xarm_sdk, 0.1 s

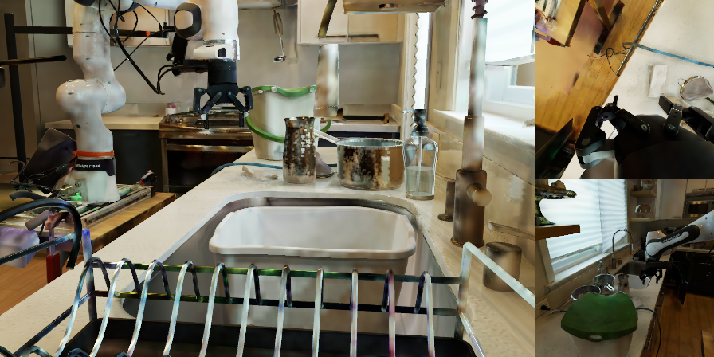R 509 -236 133, 1 2 -100, 83 56 2, 85. Camera 907 -1489 252, -22 96 -19, 98 22 0
arm.set_servo_cartesian([508.8, -235.8, 132.8, 179.1, -0.7, 123.8])
arm.set_gripper_position(850)

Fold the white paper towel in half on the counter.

arm.set_servo_cartesian([498.6, -237.2, 147.5, 180.0, -0.1, 124.2])
arm.set_gripper_position(848)
